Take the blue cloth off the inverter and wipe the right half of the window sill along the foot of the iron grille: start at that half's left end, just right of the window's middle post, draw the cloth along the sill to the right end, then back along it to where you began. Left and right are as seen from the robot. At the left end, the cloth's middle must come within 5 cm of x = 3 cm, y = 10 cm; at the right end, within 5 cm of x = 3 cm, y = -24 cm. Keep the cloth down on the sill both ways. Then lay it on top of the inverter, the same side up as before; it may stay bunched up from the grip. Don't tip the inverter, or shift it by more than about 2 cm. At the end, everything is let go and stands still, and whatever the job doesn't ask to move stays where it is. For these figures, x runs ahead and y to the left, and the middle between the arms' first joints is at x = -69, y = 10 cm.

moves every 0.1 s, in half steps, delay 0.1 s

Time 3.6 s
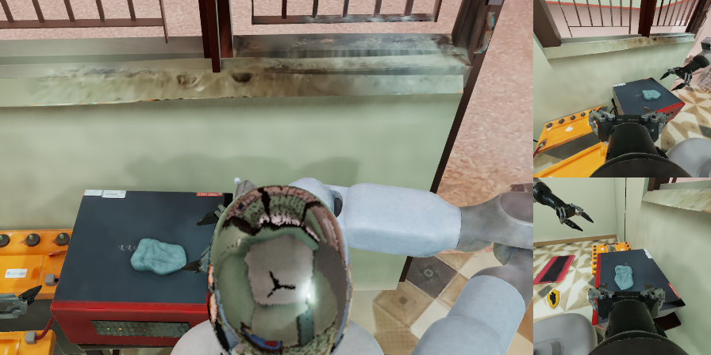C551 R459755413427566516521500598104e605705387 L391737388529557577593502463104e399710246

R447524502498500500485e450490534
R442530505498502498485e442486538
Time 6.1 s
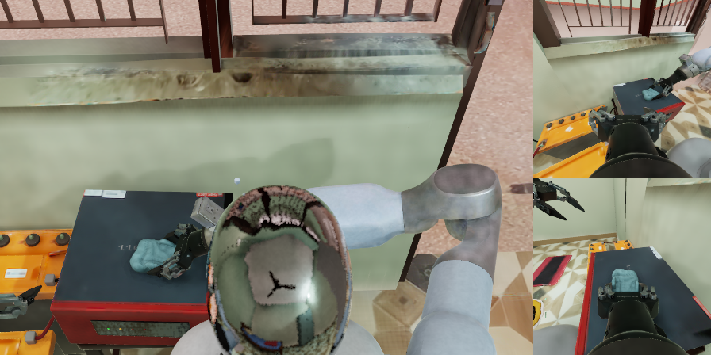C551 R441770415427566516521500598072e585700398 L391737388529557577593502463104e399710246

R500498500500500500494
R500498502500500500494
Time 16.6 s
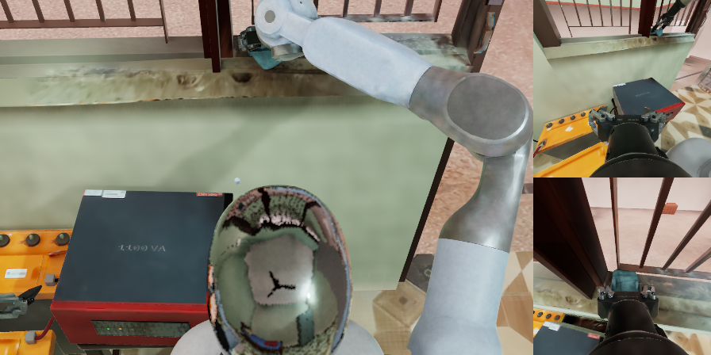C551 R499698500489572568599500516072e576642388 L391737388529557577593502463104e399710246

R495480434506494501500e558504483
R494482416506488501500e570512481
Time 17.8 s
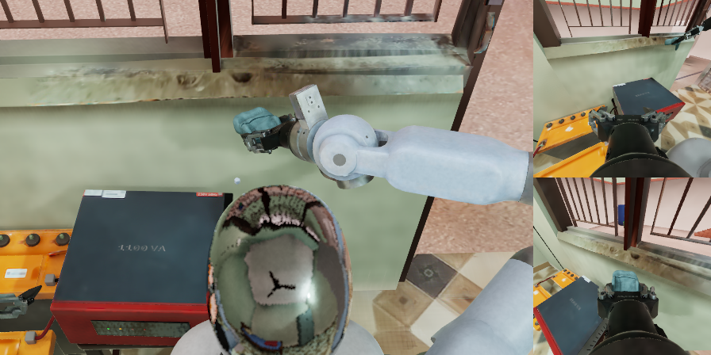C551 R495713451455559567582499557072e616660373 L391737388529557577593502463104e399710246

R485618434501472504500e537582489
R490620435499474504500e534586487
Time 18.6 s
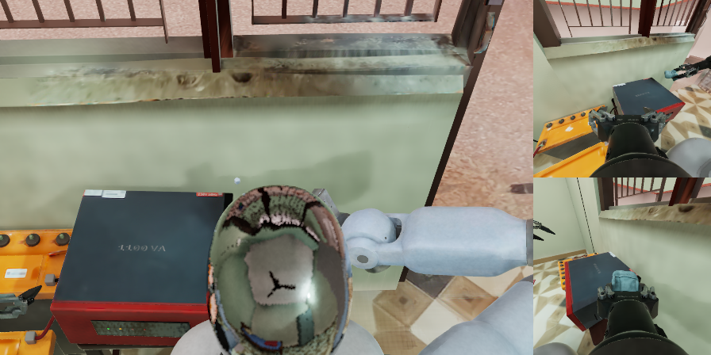C551 R488756429429552548556499583072e624686371 L391737388529557577593502463104e399710246

R426550494
R422538499
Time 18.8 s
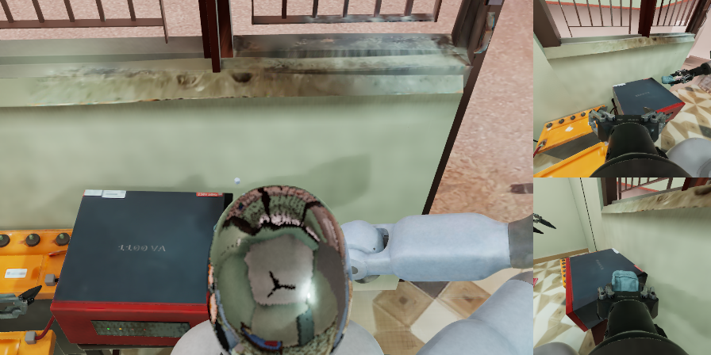C551 R482763427429552547554499584072e619691376 L391737388529557577593502463104e399710246

R415518502e435546553
R413512500e434550547
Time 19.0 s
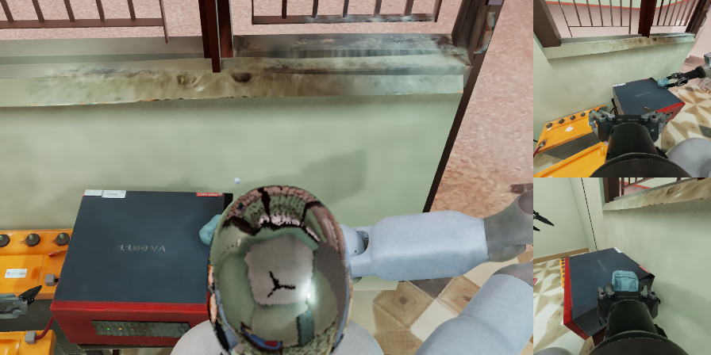C551 R474766428429552546554499584072e613694382 L391737388529557577593502463104e399710246

R413512500495500495500
R416516500490498490500
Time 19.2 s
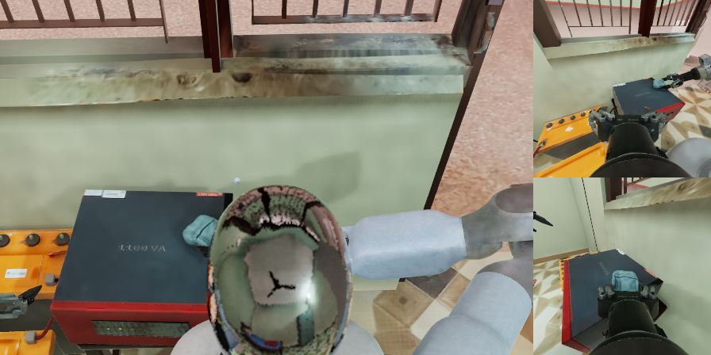C551 R465767428429553546554500584072e606699387 L391737388529557577593502463104e399710246

R419512503491498485500
R426512508491500483500e410518542
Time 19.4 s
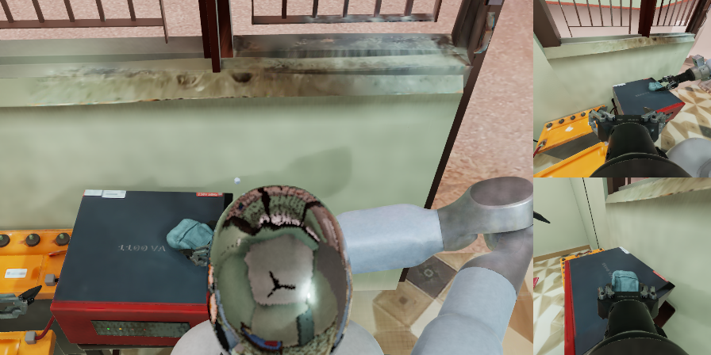C551 R457769427431558543554501584072e597700392 L391737388529557577593502463104e399710246

R438508506491500487500e426516528
R454508505494502491500
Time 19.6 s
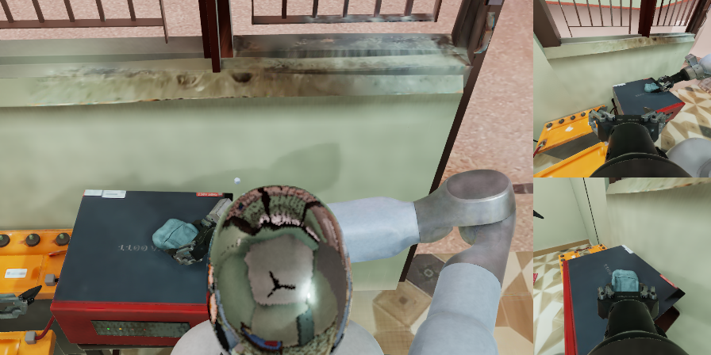C551 R450770427435563541553500585072e589701396 L391737388529557577593502463104e399710246

R478508504497502494500
R490502500
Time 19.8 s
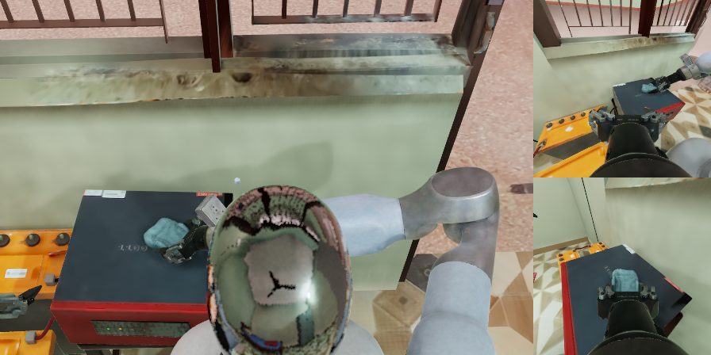C551 R446770428437566541554500584072e584702398 L391737388529557577593502463104e399710246

hold
hold
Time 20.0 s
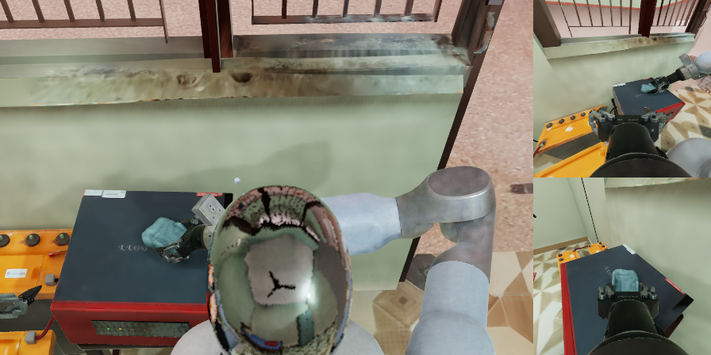C551 R446770428437566541554500584072e583702398 L391737388529557577593502463104e399710246

hold
R500502498500498500533
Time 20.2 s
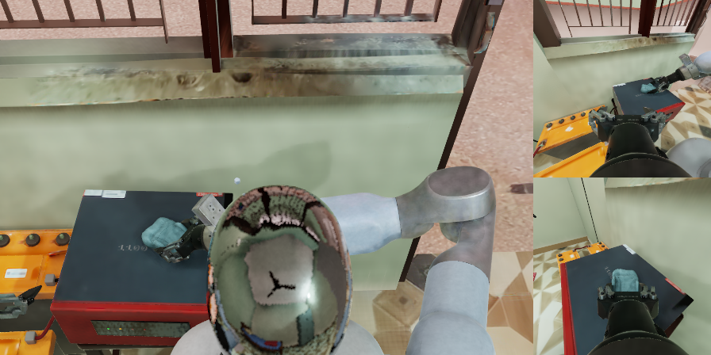C551 R446770428437566541554500584072e583702398 L391737388529557577593502463104e399710246

R500500498500498500533
R500502500500500498525
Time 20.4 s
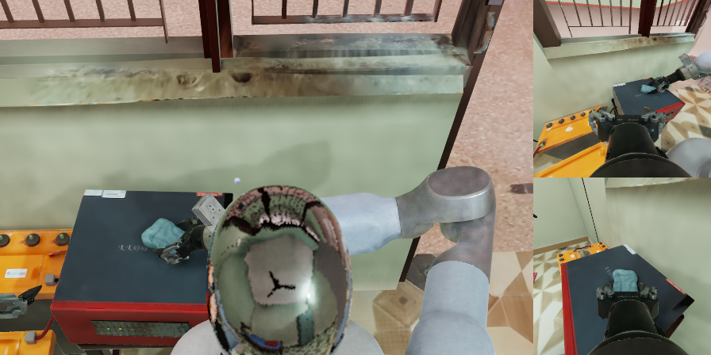C551 R445770428437566540554500584087e583702398 L391737388529557577593502463104e399710246

R502502500500500498508
hold
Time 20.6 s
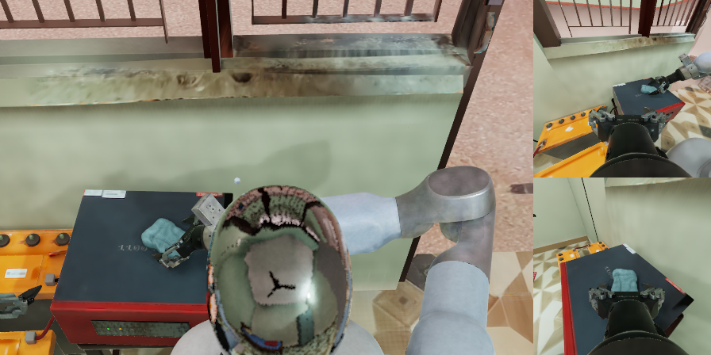C551 R446771428437566540554500584102e583702398 L391737388529557577593502463104e399710246

hold
hold
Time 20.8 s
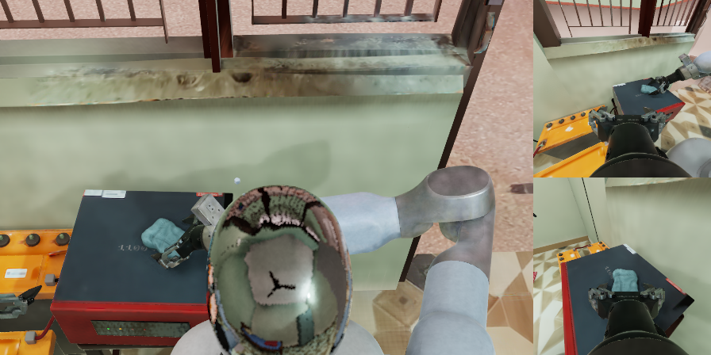C551 R446771428437566540554500584103e583702398 L391737388529557577593502463104e399710246

hold
R506484497
R511466494
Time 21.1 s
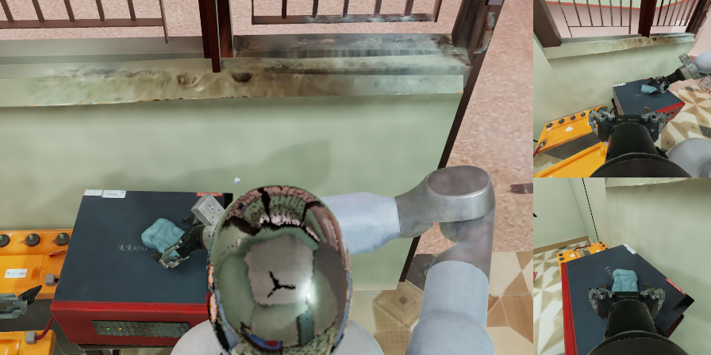C551 R446770428437567540554500584103e583701398 L391737388529557577593502463104e399710246

R517444491
R520436486
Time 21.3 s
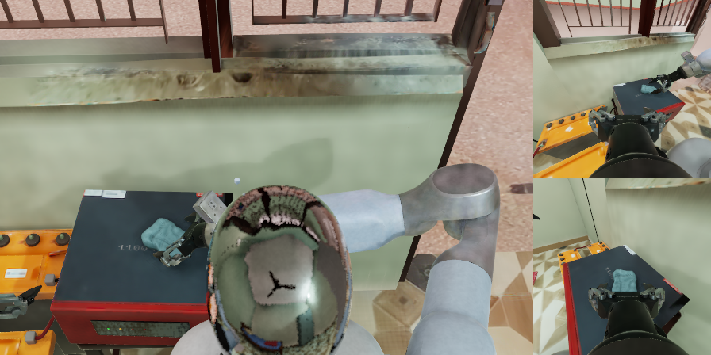C551 R447767427437567540554500584103e585699398 L391737388529557577593502463104e399710246

R528432478
R536432473
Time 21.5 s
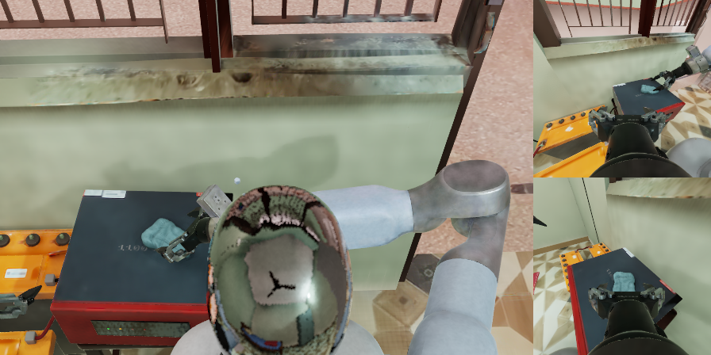C551 R450761426437567540554500584103e588696397 L391737388529557577593502463104e399710246

R539438470e544446483
R537442470e541444482
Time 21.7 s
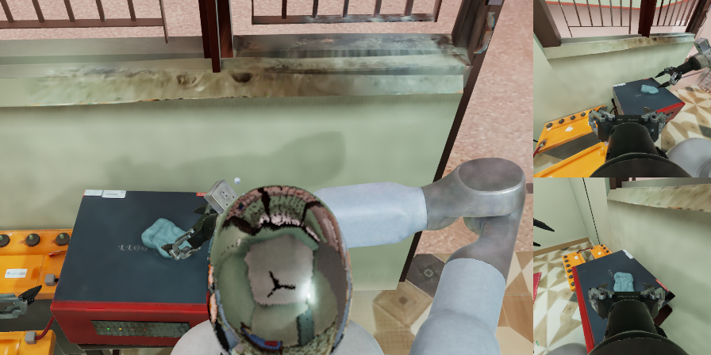C551 R454754423437567540554500584103e592692396 L391737388529557577593502463104e399710246

R532454476
R526466479
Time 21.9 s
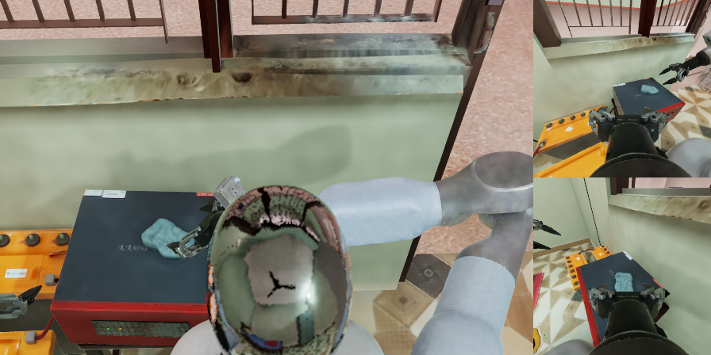C551 R458749421437567540554500584103e596687394 L391737388529557577593502463104e399710246

R514480487
R503490495e506482497
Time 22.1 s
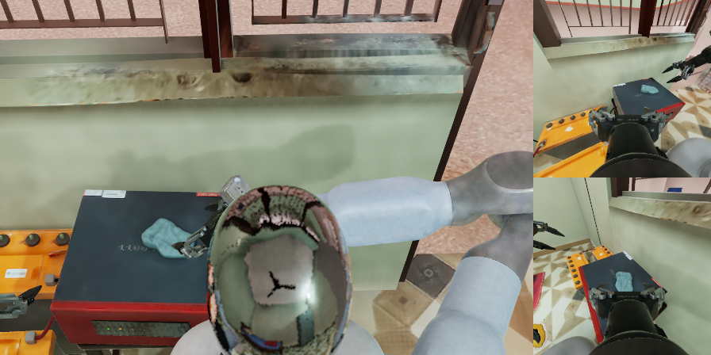C551 R460746419437567540554500584103e598685393 L391737388529557577593502463104e399710246

R500498500e500486500
hold
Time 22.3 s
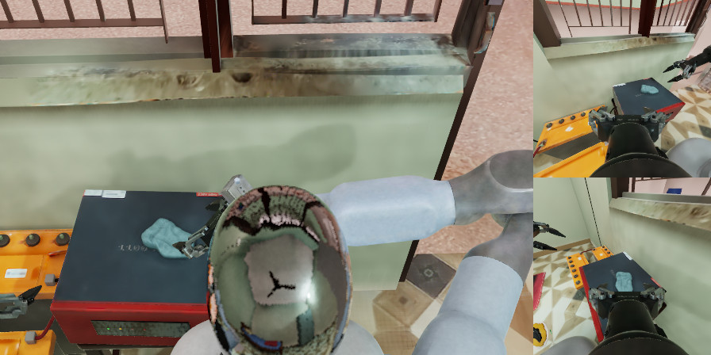C551 R461745419437567540554500584103e599684392 L391737388529557577593502463104e399710246

hold
hold
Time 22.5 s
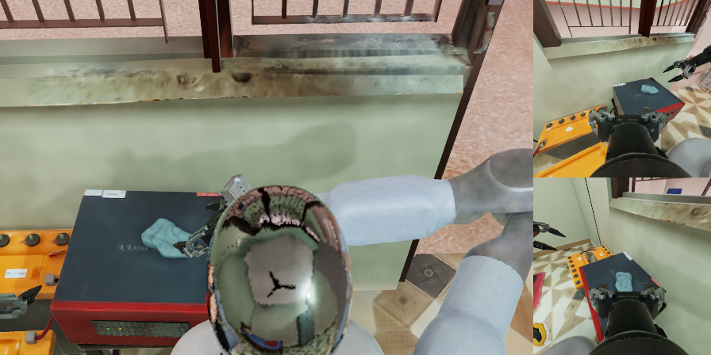C551 R461746419437567540554500584103e599683392 L391737388529557577593502463104e399710246

hold
hold
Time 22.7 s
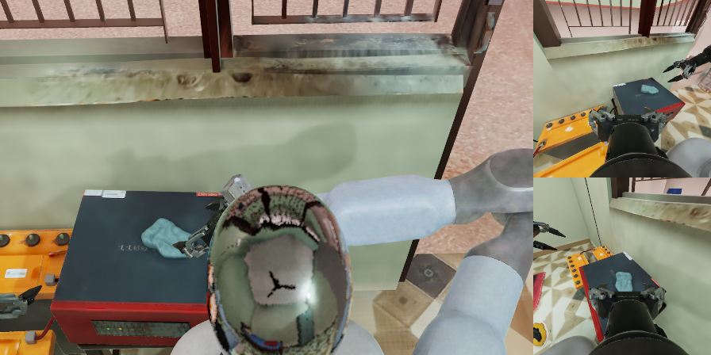C551 R461746419437567540554500584103e599683392 L391737388529557577593502463104e399710246

hold
hold
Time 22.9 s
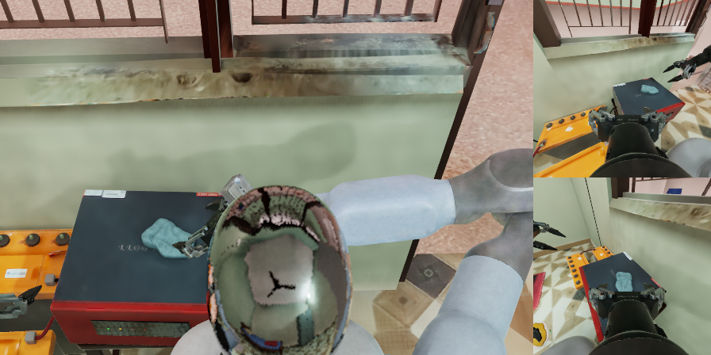C551 R460745419437567540554500584103e599683392 L391737388529557577593502463104e399710246

hold
hold
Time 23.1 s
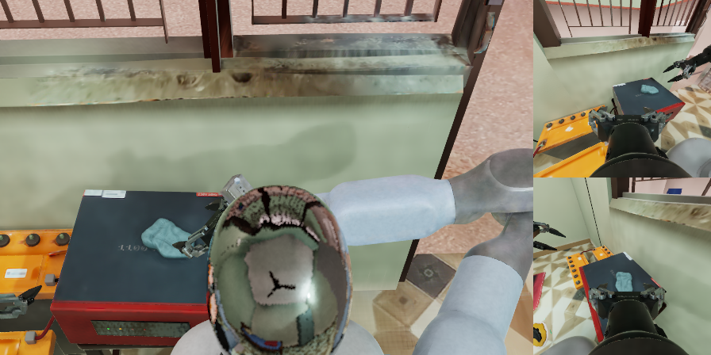C551 R460745419437567540554500584103e599683392 L391737388529557577593502463104e399710246

hold
hold
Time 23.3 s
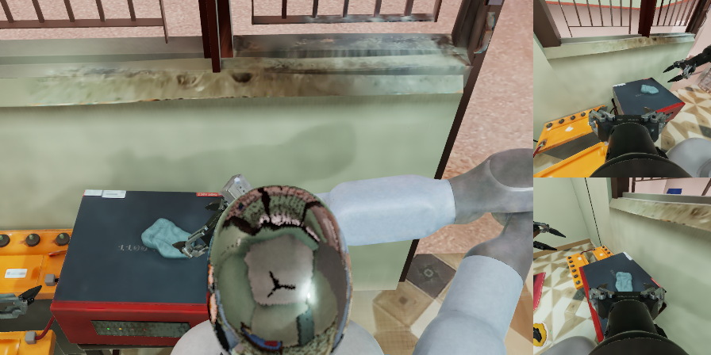C551 R460745419437567540554500584103e599683392 L391737388529557577593502463104e399710246

hold
hold
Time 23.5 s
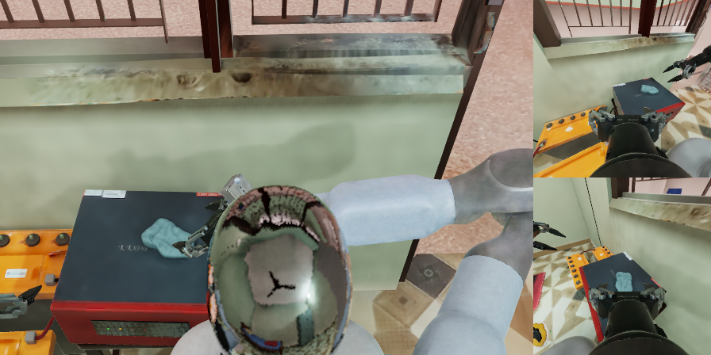C551 R460745419437567540554500584103e599683392 L391737388529557577593502463104e399710246

done
